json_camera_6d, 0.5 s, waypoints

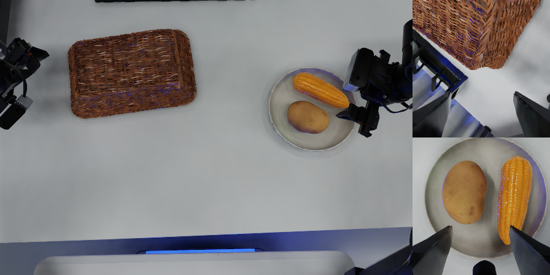R 274 -69 714, -35 15 93, 37 -88 28, 55. L -334 -144 708, 32 -40 86, -74 46 49, 62. Camera 788, -1 -24 -97
{"right": {"position": [0.274, -0.069, 0.714], "rotation": [-0.862, -0.442, -0.248, 0.372, -0.884, 0.285], "gripper": 0.055}, "left": {"position": [-0.334, -0.144, 0.708], "rotation": [0.595, 0.790, 0.149, -0.739, 0.464, 0.489], "gripper": 0.062}}

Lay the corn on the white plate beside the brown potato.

{"right": {"position": [0.275, -0.049, 0.695], "rotation": [-0.866, -0.437, -0.245, 0.367, -0.887, 0.281], "gripper": 0.056}, "left": {"position": [-0.334, -0.144, 0.708], "rotation": [0.595, 0.790, 0.149, -0.738, 0.463, 0.490], "gripper": 0.061}}
